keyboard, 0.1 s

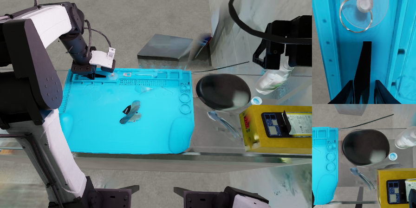R 235 247 205, 0 89 46, 100 2 -4, 98. L -237 530 362, -1 100 0, 1 0 -100, 24. Camera 550, 0 91 41, 100 0 0

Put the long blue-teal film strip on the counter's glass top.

L> d1 r9 w1 q3 x1
